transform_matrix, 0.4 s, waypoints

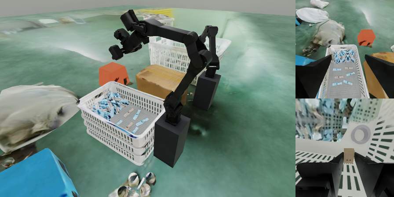R 240 -680 215, 1 -13 -99, -98 -19 2, 21. L 346 313 566, 77 0 -64, 1 -100 2, 86. Camera -222 835 841, 48 -65 -59, -81 -59 0
right matrix: 0.190 -0.982 0.007 0.240 -0.974 -0.189 -0.127 -0.680 0.126 0.017 -0.992 0.215; gripper: 0.021
left matrix: 0.641 0.014 0.768 0.346 0.023 -1.000 0.000 0.313 0.768 0.018 -0.641 0.566; gripper: 0.086

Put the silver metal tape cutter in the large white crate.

right matrix: 0.183 -0.983 0.006 0.239 -0.975 -0.182 -0.130 -0.679 0.129 0.018 -0.992 0.087; gripper: 0.008
left matrix: 0.641 0.014 0.767 0.346 0.023 -1.000 0.000 0.313 0.767 0.018 -0.641 0.566
